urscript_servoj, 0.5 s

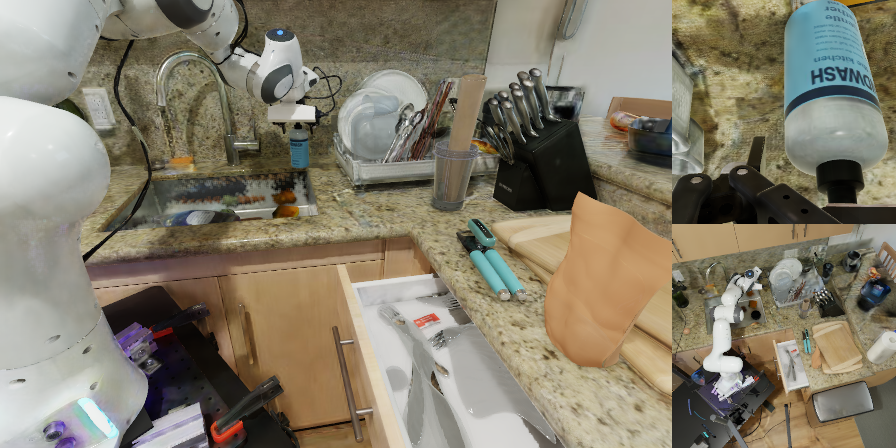R joints 37 46 -8 -77 29 156 -33, 743 461 274, 42 40 -81, -67 74 1, 88. Camera 39 -431 515, 62 63 -46, 71 -70 -1
servoj([0.6490, 0.8018, -0.1321, -1.3449, 0.4995, 2.7314, -0.5708])
rq_move(1)

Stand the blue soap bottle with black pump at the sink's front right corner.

servoj([0.6243, 0.8553, -0.0857, -1.3532, 0.5166, 2.8178, -0.6214])
rq_move(12)
